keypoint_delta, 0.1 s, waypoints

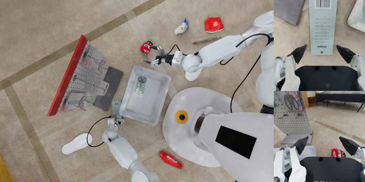R 66 872 282, -84 42 34, 38 1 93, 95. L -170 1167 -186, -1 97 23, 100 0 5, 95. Camera 1184, 0 100 4, 100 0 0

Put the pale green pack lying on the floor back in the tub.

R501499500498500496501500504 L501505499506501499497502498
